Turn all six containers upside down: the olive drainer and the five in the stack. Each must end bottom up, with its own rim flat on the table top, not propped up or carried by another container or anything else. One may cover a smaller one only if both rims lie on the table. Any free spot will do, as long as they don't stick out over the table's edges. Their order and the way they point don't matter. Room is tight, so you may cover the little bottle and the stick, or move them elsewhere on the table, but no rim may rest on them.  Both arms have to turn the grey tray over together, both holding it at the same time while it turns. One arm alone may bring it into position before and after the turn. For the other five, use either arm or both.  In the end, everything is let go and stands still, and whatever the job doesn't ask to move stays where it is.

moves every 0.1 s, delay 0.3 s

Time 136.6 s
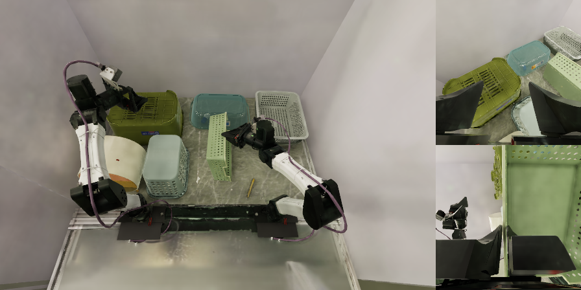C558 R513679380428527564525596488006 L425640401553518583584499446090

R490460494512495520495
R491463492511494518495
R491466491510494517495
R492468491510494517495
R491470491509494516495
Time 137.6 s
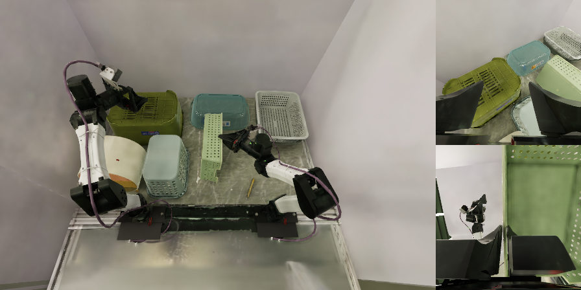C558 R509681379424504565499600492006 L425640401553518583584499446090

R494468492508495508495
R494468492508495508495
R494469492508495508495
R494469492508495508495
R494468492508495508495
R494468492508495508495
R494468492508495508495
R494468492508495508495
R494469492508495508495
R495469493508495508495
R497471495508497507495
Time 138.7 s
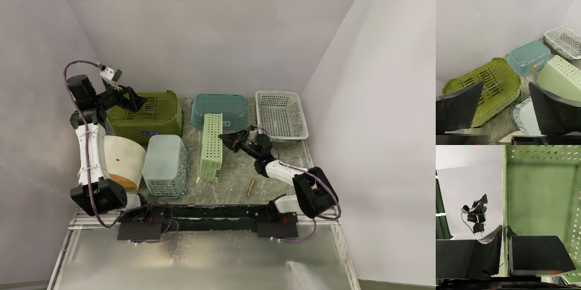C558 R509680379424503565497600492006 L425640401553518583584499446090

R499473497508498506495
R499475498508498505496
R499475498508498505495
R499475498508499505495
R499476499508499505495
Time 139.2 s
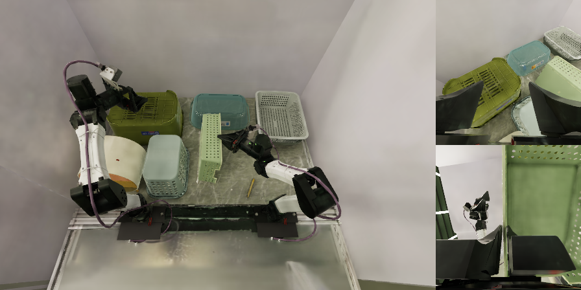C558 R508679377422501562495599491006 L425640401553518583584499446090

R499476499508499505496
R499476499508499505495
R499476499508499505495
R499477499507499504495
R499478499507499504495
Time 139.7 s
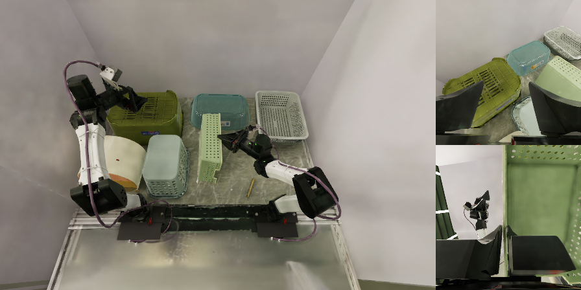C558 R508679377422501562495600492006 L425640401553518583584499446090

R499480499506499504495
R499480499506499504495
R497494493506495504508
R495508487506491503500
R495515486506490503500
R496523488504492502500
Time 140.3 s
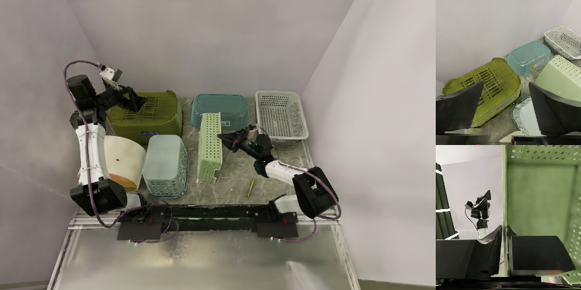C558 R508677377422499562493600493006 L425640401553518583584499446090

R498519493505496503500
R509518497504498501500
R519520500
R532523502499499495500
R542526505497500493500
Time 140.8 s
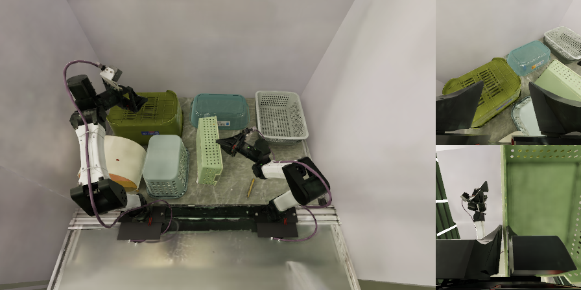C558 R506683374417493555491600498006 L425640401553518583584499446090

R533524503496499492500
R531526500497499492500
R527526499498498492500
R528526499498498492500
R521523499498499493500
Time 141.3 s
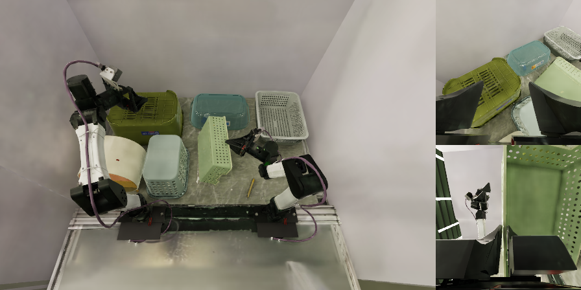C558 R518686375417492555490600501006 L425640401553518583584499446090

R516523498498498493500
R514524498498499493500
R515526499498499493508
R514526499497499494500
R512526499497500494500
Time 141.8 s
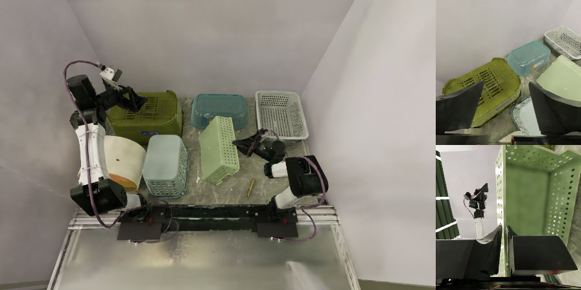C558 R526689376416494554494600501007 L425640401553518583584499446090

R511525499497500494500
R511525499497500494500
R511526499497500494500
R509525499497500494508
R507523499497500495500
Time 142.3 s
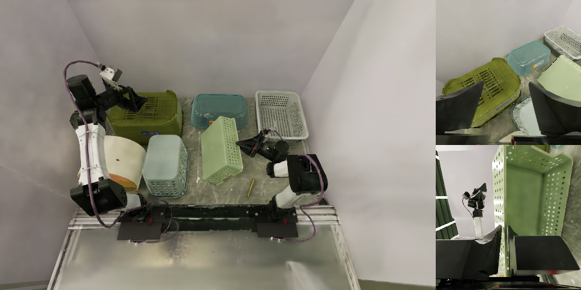C558 R530691376416495554496600501008 L425640401553518583584499446090

R504521498497500495500
R503521498497500495500
R503520498497500495500
R503520498497500495500
R503520498497500495500
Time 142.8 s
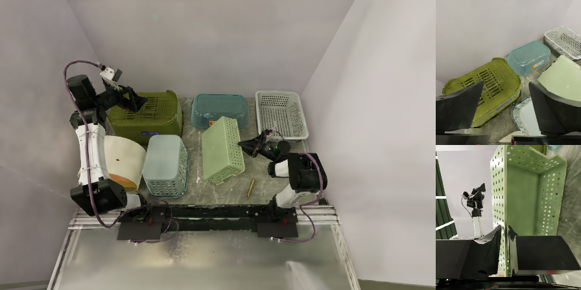C558 R532692377416496554497600502009 L425640401553518583584499446090

R502520498497500495500
R502520498497500496500
R502520498496500496500
R503520498496500496500
R503519498496500496500
R503519498496500496500
R507521499496501494514
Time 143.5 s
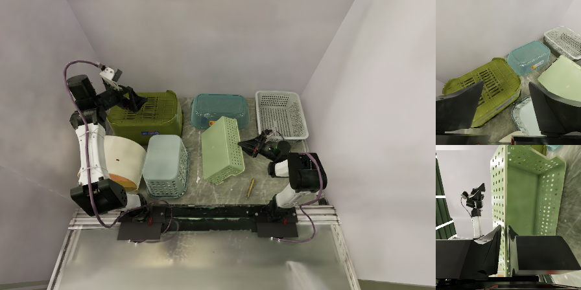C558 R532692377416496554497600502009 L425640401553518583584499446090

R511522500496503493511
R515523501496504492527
R517520502497505493518
R520521501499506492531
R523523500499506491519
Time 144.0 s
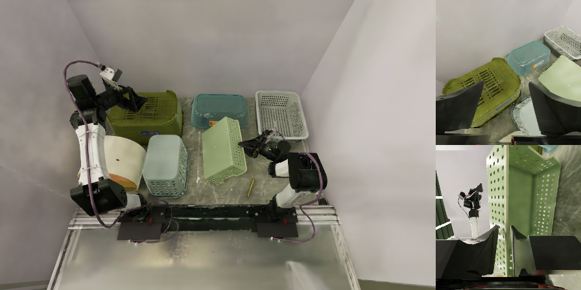C558 R533695377416499555500600502023 L425640401553518583584499446090

R526532500500508489519
R526540499501508487507
R520535498501506489500
R518539498500505491500
R516541498500503493500
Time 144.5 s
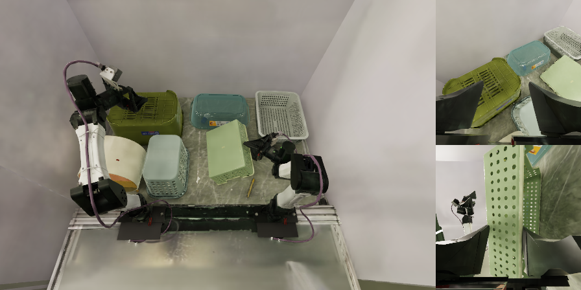C558 R541701378422506562509600501060 L425640401553518583584499446090

R516541497500502495500
R514534498502501496500
R511522497505499496500
R509516498507498496500
R502510496506498497500
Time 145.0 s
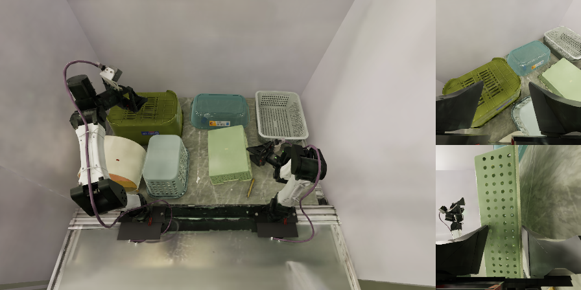C558 R547716378427515567515599495063 L425640401553518583584499446090

R495505495505498498500
R497505496505498491500
R502509497505499484500
R507512498504499477500
R511516499502500473500
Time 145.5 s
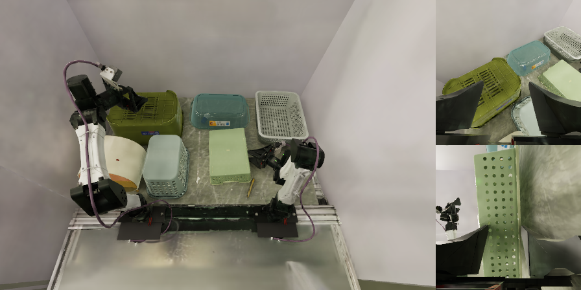C558 R549721378427514567517598498063 L425640401553518583584499446090

R514518498498500479500
R516520498495500486500
R515520496493500493500
R515515497494501496500
R514507499496500497500
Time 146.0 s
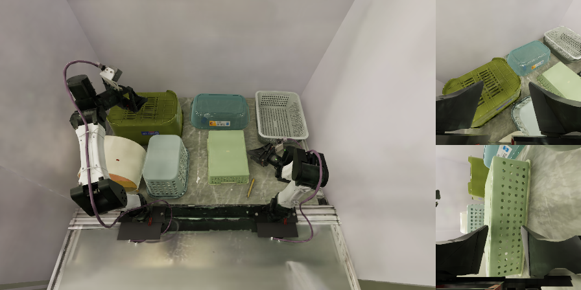C558 R550720378431523568539592508063 L425640401553518583584499446090

R513503500
R512500500
R509498499
R505498498
R503497498
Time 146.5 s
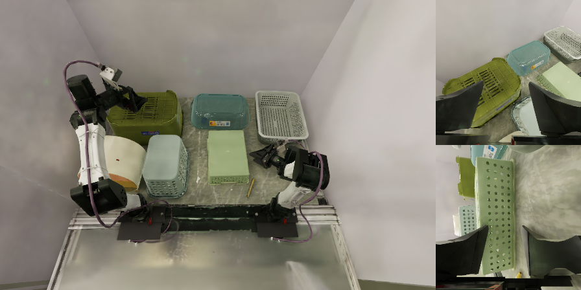C558 R555724378434531568544590502063 L425640401553518583584499446090

R502497498
R502496499
R503496500
R503496500
R503496500
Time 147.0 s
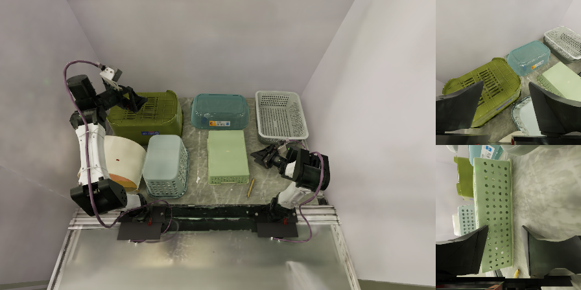C558 R556725378433532567544590501063 L425640401553518583584499446090

R503496500
R503496500
R503496500
R502496500
R500497499
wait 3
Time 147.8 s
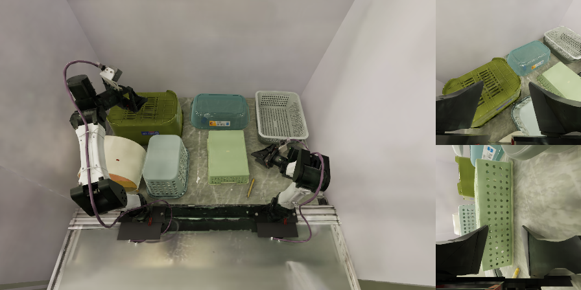C558 R557724378433531567544590502063 L425640401553518583584499446090

hold
hold
R505484500502502493500
R511467500504503486500
R512453504505504479500
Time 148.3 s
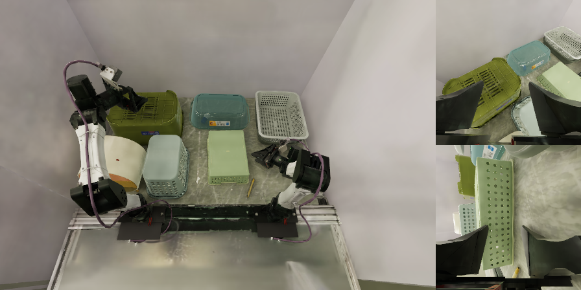C558 R557724377432531567544590502063 L425640401553518583584499446090

R512454506503506475500
R506470506495507475500
R501484506490508476500
R500491513489508475500
R504492522491509473500
